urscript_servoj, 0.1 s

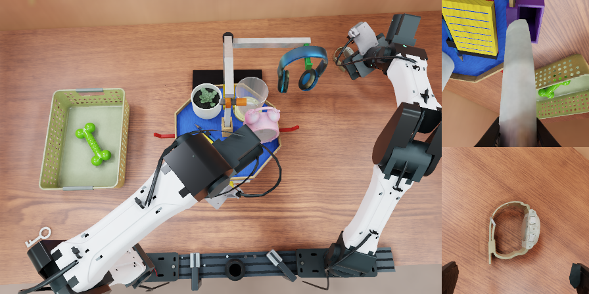R joints -16 136 111 -32 -16 -48, 576 -375 82, 59 10 -80, 50 -82 26, 84. L joints -53 86 90 -94 -29 78, 213 110 254, 39 30 -87, -74 67 -10, 21. Camera 33 31 895, 32 0 -95, -2 -100 -1
servoj([-0.2754, 2.3674, 1.9385, -0.5539, -0.2782, -0.8306]) # right
rq_move(26) # right
servoj([-0.9235, 1.4964, 1.5631, -1.6349, -0.5132, 1.3646]) # left
rq_move(198) # left

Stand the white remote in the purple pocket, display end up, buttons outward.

servoj([-0.9235, 1.5018, 1.5549, -1.6333, -0.5146, 1.3664]) # left
rq_move(255) # left
